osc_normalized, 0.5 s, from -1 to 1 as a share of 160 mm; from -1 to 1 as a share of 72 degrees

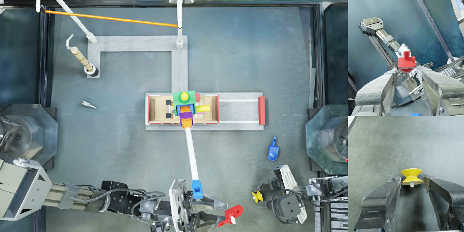R -167 -234 20, -24 69 -68, 94 35 2, 32. L -163 -96 229, -1 -94 35, -88 -16 -46, 25. Camera -3 4 857, 8 2 -100, 1 -100 -2

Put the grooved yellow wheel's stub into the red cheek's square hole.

[0.000, 0.000, 0.147, 0.000, 0.000, 0.000, 1.00, 0.000, 0.000, 0.000, 0.000, 0.000, 0.000, 1.00]
